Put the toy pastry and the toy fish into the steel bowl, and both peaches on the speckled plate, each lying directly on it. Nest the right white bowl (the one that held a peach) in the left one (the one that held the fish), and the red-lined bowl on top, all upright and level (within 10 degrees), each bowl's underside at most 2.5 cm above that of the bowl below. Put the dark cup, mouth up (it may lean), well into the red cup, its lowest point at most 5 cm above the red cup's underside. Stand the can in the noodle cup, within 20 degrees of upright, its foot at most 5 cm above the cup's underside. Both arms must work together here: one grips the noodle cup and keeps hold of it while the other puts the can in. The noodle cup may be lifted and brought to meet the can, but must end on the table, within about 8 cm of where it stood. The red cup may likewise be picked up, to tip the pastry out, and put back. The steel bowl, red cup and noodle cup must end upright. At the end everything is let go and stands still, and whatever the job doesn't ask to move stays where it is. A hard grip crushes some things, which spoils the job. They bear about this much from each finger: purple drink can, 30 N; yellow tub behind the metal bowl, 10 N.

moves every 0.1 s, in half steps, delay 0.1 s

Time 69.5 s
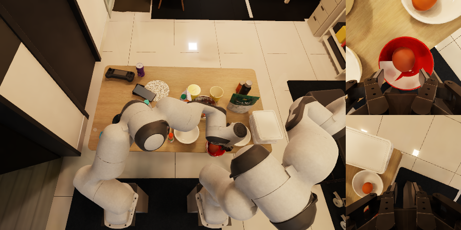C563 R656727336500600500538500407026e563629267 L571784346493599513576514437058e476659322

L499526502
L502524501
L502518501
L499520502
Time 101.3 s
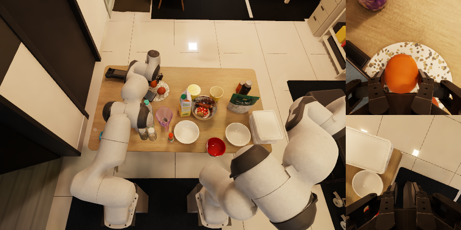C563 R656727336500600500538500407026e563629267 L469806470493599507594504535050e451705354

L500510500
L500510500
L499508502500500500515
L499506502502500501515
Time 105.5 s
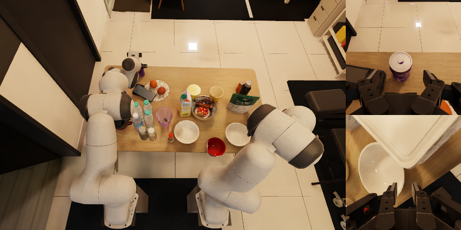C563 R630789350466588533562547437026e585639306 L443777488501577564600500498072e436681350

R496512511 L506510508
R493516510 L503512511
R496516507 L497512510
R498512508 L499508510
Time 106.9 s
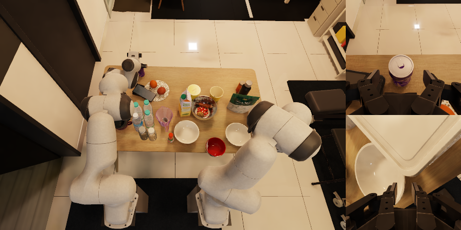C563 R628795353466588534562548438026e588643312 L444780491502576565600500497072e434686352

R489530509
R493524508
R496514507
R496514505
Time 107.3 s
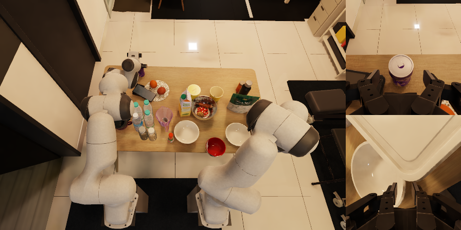C563 R626799354465587534562549438026e589646315 L444780491502576565600500497072e434686352

R496516505
R498514506
R498512506
R499512504
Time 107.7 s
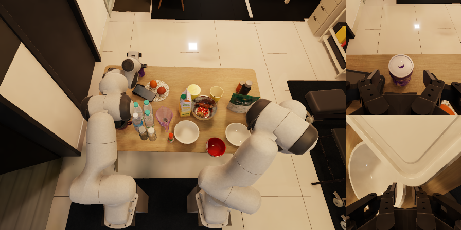C563 R625802355465587534562549438026e590647317 L444780491502576565600500497072e434686352

R499508504500500500474
R501504502500500500474
R502500501500500500477
R500500500500500500487
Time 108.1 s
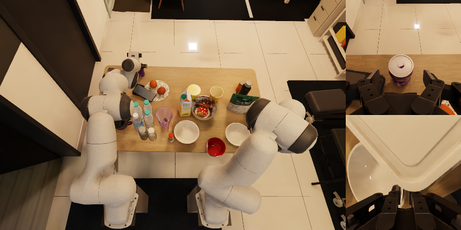C563 R625803356465587534562549438010e590648318 L444780491502576565600500497072e434686352

R498500499500500500493
R498500499500500500493
R500500500500500500493
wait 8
R498470499
R496438501500498500493
R471410506500484500493
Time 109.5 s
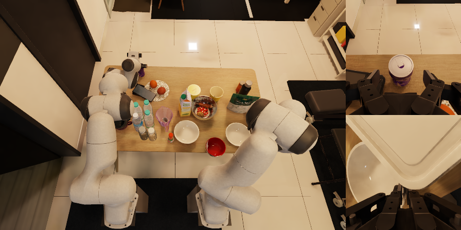C563 R625800356465588534562548439007e589646315 L444780491502576565600500497072e434686352

R449406509500474500493
R436432510498470501493
R443450510498472501493
R445466510498472501493
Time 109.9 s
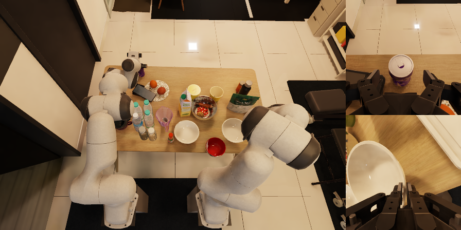C563 R615784358460588527573548451007e580636303 L444780491502576565600500497072e434686352

R442472512500470500493
R435476514500470500493
R434482511499470502493
R434488511498472501493
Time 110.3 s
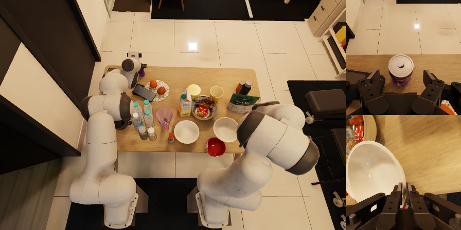C563 R603779361455588518582548469007e575634298 L444780491502576565600500497072e434686352

R433492513499472502493
R434496511500474500493
R433498509500474500493
R433500507500476500493
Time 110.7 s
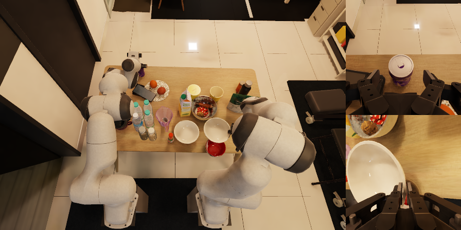C563 R589778363452587508586548487007e572633298 L444780491502576565600500497072e434686352

R433500509500476500493
R435502507500478500493
R435502507500478500493
R434504505500478500493
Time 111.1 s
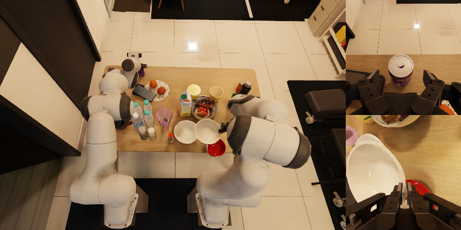C563 R575778365452588499588548502007e568633298 L444780491502576565600500497072e434686352

R436504505500480500493
R461502503498490499493
R468502503498492499493
R468502501499490502493
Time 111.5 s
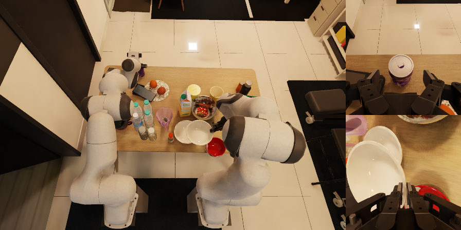C563 R564779365453588493587548513007e565633300 L444780491502576565600500497072e434686352

R458502502499488502493
R470502503500492500493
R482500505
R482500503499496502493
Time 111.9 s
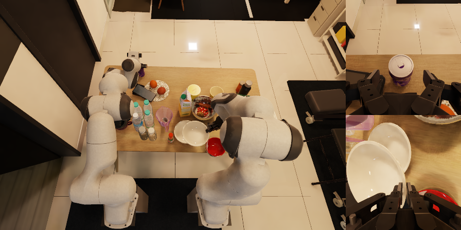C563 R558779365453588490586548519007e564633300 L444780491502576565600500497072e434686352

R479500502
R480500502499496502493
R486500504500496500493
R484500504
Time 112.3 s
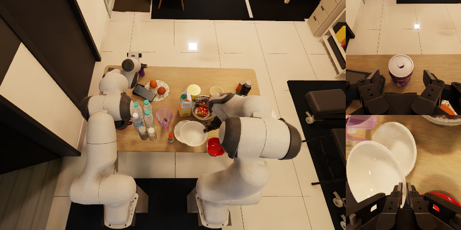C563 R554779365453587489585548521007e563633301 L444780491502576565600500497072e434686352

R485500502498496499493
R489500501
hold
hold
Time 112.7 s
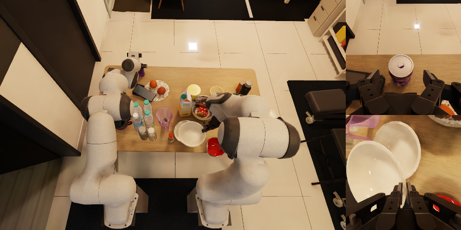C563 R552780366454588487585548523007e563633301 L444780491502576565600500497072e434686352

hold
hold
R491512522
R480526544
R469540560
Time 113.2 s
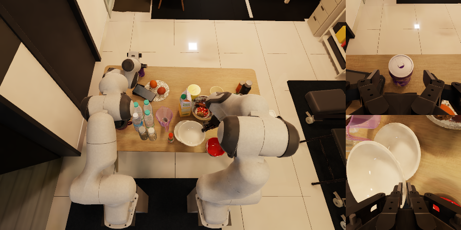C563 R551781368453588487584548523007e563634303 L444780491502576565600500497072e434686352

R470540556
R484522533
R492524519
R496530507
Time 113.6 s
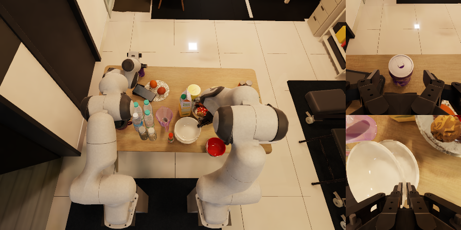C563 R547787377454588487584548523007e562640315 L444780491502576565600500497072e434686352

R493538508
R496530507
R498518506
R500514500
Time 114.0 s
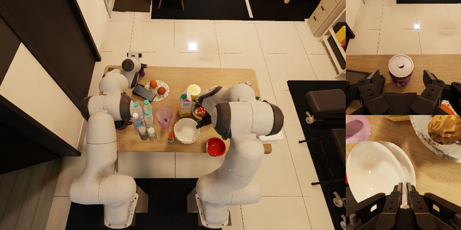C563 R546794378454588486585548523007e562643320 L444780491502576565600500497072e434686352

R500516500
R498516501
R499512504
R499510502
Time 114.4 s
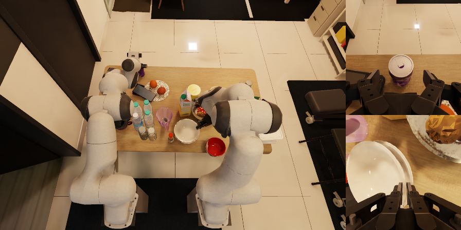C563 R546797378454588486585548523007e562644323 L444780491502576565600500497072e434686352

R499510502
R498508499502500501515
R498504501502500501515
R500500500502500501515
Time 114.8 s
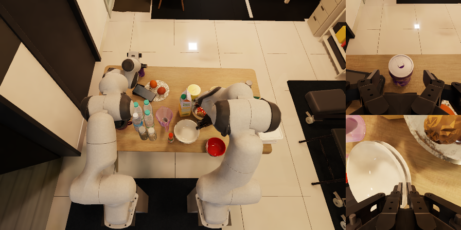C563 R546798378453588487584548523012e562645324 L444780491502576565600500497072e434686352

R501500498500500500505
hold
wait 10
R510472501
R521444500
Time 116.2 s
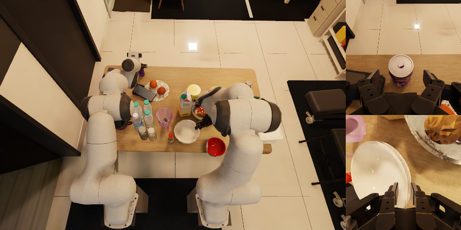C563 R546798378453588487584548523022e562645323 L444780491502576565600500497072e434686352

R542444486502494494500
R556468469504490489500
R560494456505488485500
R560492460507488485500
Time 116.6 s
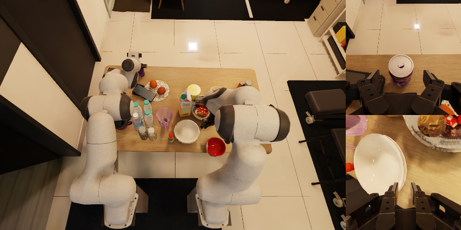C563 R555789375459590487586543528022e563639314 L444780491502576565600500497072e434686352

R562486462507490485500
R562488461507490485500
R560492460505488485500
R560490462505488485500
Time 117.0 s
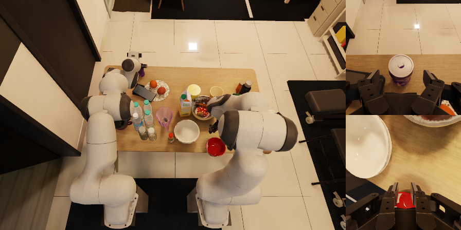C563 R567787367470595489587532537022e564635306 L444780491502576565600500497072e434686352

R562490462504488487500
R558492461506488487500
R535496473505492491500
R529498480502494492500
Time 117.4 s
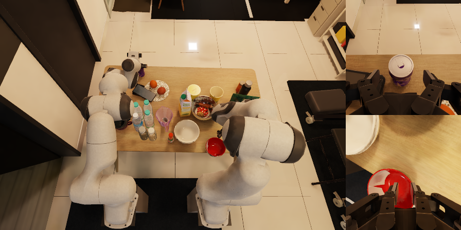C563 R579786360480597490587522545022e566633299 L444780491502576565600500497072e434686352

R528498483502494492500
R536496480502494492500
R527496479504496495500
R512506489
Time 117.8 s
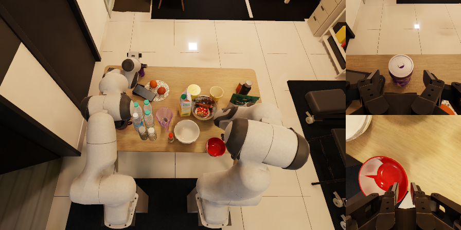C563 R585785356485599492586517548022e567632296 L444780491502576565600500497072e434686352

R503516497
R499520498
R498518501501498498500
R499516502
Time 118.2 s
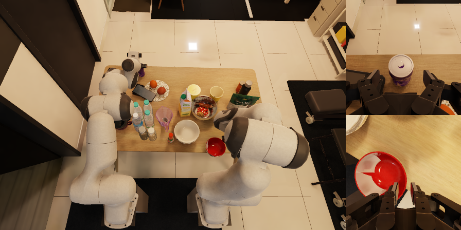C563 R586787354486599492586516549022e567632298 L444780491502576565600500497072e434686352

R498516499
R501516498
R500508500
hold
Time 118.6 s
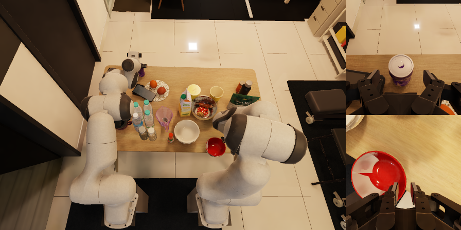C563 R586790354487599492585515550022e567633300 L444780491502576565600500497072e434686352

hold
hold
R498514501
R498526501
R498532501
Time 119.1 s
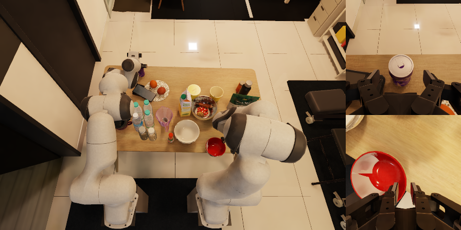C563 R585791354486599492585515550022e567634302 L444780491502576565600500497072e434686352

R499524502
R498516501
R498514499
R500518500
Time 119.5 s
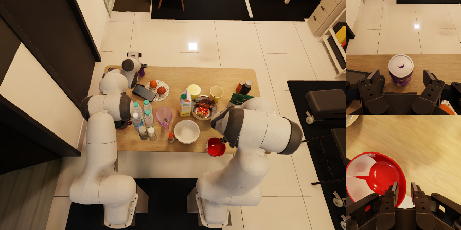C563 R585796354487599492585515550022e567636307 L444780491502576565600500497072e434686352

R499512502
R500510500
R500510500
R500510500500500500478
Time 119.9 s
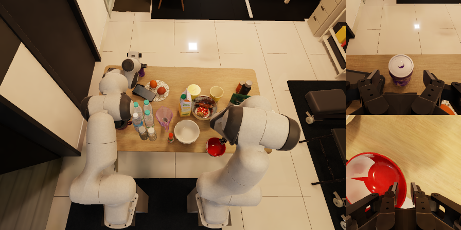C563 R584798354487599492585515550022e568637310 L444780491502576565600500497072e434686352

R502506501500500500478
R501502502500500500481
R502500501500500500491
R500500500500500500493
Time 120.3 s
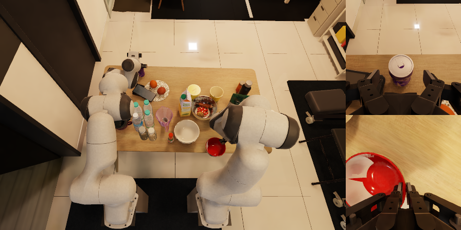C563 R584799354487599492585515550007e568638311 L444780491502576565600500497072e434686352

R500500500500500500493
R500500500500500500493
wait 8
R499470502
R498438501
R476412511
R457410518
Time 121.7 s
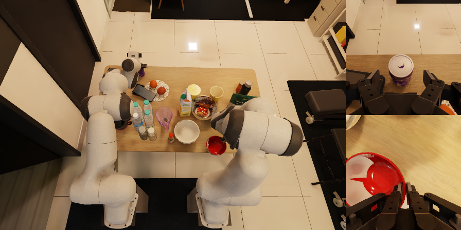C563 R584791355487599493585515550007e567635304 L444780491502576565600500497072e434686352

R448434528
R454450528
R454466528
R449470530
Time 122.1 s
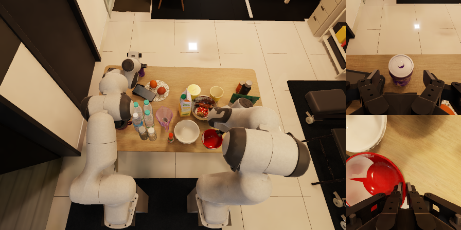C563 R575778361487599493585515550007e564630289 L444780491502576565600500497072e434686352

R442478532
R443486535
R466496521
R471502518
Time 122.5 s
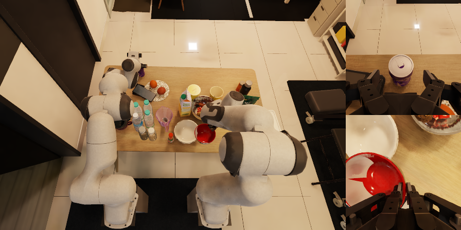C563 R564774367487599493585515550007e561630289 L444780491502576565600500497072e434686352

R474504517
R463502524
R471504518
R484504512
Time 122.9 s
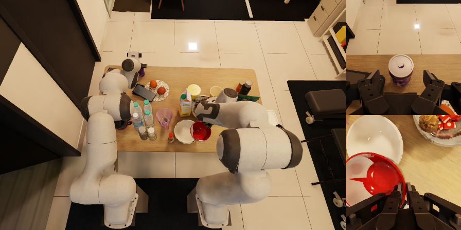C563 R558775371487599492585515550007e560631292 L444780491502576565600500497072e434686352

R486504510
R482502511
R483504509
R487502509
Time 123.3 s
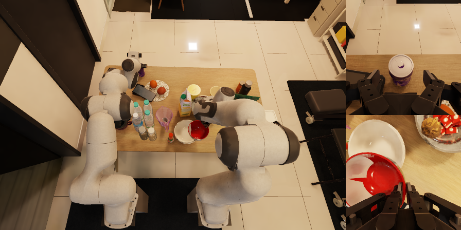C563 R555775373487599492585515550007e560631294 L444780491502576565600500497072e434686352

R487502509
R484502510
R490502505
R495502503
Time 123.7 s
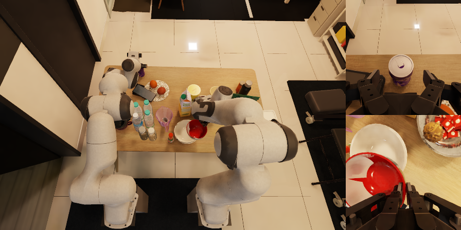C563 R553776374487599492585515550007e559631296 L444780491502576565600500497072e434686352

hold
hold
R478514510
R458528523
R441540530
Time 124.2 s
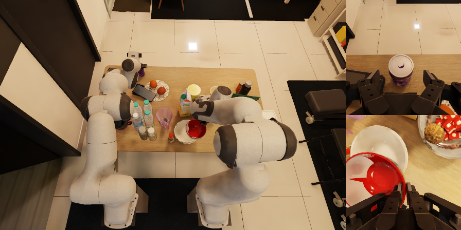C563 R551777375487599492585515550007e558632298 L444780491502576565600500497072e434686352

R447540530
R471522518
R487524509
R493528504
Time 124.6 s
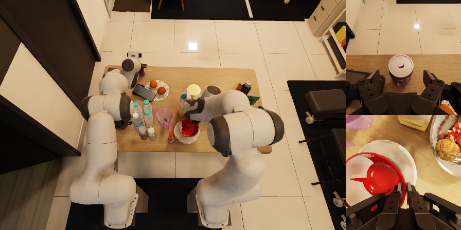C563 R542784380487599492585515550007e556636308 L444780491502576565600500497072e434686352

R491536503
R493530504
R497520503
R499516502
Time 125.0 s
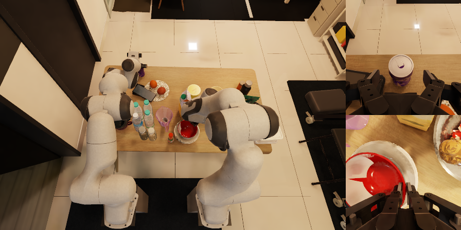C563 R541790380487599492586515549007e555639313 L444780491502576565600500497072e434686352

R499516502
R499514502
R499510502
R499510502
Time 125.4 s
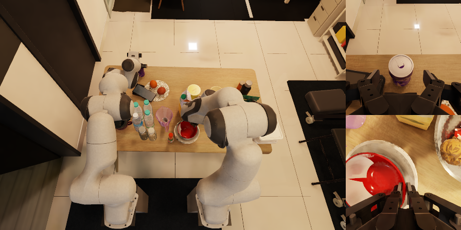C563 R541793380487599492586515549007e554640316 L444780491502576565600500497072e434686352

R498512499
R500508500500500500515
R500504500500500500515
R500502500500500500515
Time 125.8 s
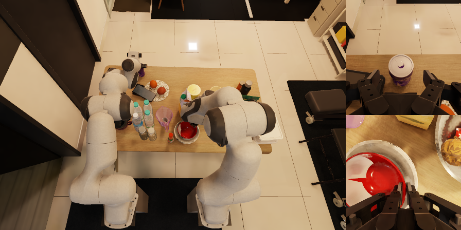C563 R541794380487599492586515549012e554641317 L444780491502576565600500497072e434686352

R499502502500500500506
hold
hold
hold
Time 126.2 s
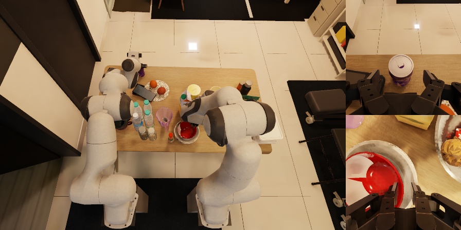C563 R541795381487599492586515549022e555640316 L444780491502576565600500497072e434686352

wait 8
R503468503
R506438506
R524416524498496501500
R537422536497494503500
R545450551497494503500
